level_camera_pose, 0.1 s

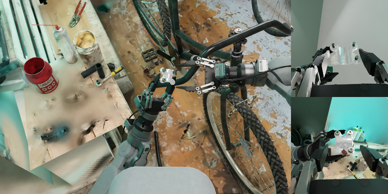R 63 716 450, -99 10 8, 4 -35 94, 66. L 27 723 451, 43 -70 57, -76 -62 -20, 58. Camera 1113, -5 88 47, 100 5 0
R516679363401510508504465594066 L507681363543430557424438480058

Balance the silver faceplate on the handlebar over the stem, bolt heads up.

R514679363401510508504465594067 L507681363543430557424438480017
